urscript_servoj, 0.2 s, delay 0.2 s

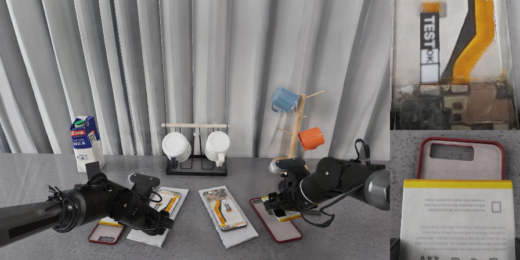R joints 5 106 -79 13 35 -20, 470 -234 67, 56 16 -81, 29 -96 1, 64. L joints -25 112 -79 6 27 -10, 459 112 23, 55 -17 -82, -29 -96 0, 72. Camera 5 -8 476, 92 0 -39, 0 -100 0
servoj([0.0886, 1.8491, -1.3747, 0.2182, 0.6084, -0.3478]) # right
rq_move(92) # right
servoj([-0.4314, 1.9545, -1.3710, 0.0992, 0.4752, -0.1761]) # left
rq_move(70) # left

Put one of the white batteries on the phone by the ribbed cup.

servoj([0.2385, 1.9669, -1.5841, 0.0802, 0.7088, -0.1006]) # right
rq_move(105) # right
servoj([-0.4287, 1.9517, -1.3693, 0.0956, 0.4757, -0.1706]) # left
rq_move(45) # left
